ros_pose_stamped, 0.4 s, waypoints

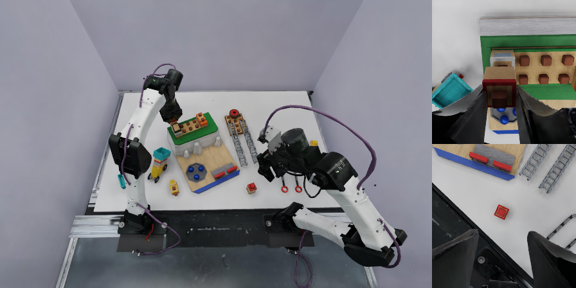R 143 -170 281, 50 49 -71, 70 -72 0, 52. L 406 191 196, 35 15 -92, 44 -90 2, 31. Camera -173 14 950, 51 -2 -86, -1 -100 1
right_pose: {position: {x: 0.1430, y: -0.1695, z: 0.2806}, orientation: {x: -0.858, y: -0.348, z: -0.351, w: 0.142}}
right_gripper: {position: 0.0517}
left_pose: {position: {x: 0.4058, y: 0.1908, z: 0.1965}, orientation: {x: -0.955, y: -0.222, z: -0.191, w: 0.036}}
left_gripper: {position: 0.0311}

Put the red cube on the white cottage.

right_pose: {position: {x: 0.1439, y: -0.1690, z: 0.2811}, orientation: {x: -0.859, y: -0.345, z: -0.351, w: 0.141}}
left_pose: {position: {x: 0.4055, y: 0.1889, z: 0.1933}, orientation: {x: -0.956, y: -0.220, z: -0.192, w: 0.032}}
left_gripper: {position: 0.0176}
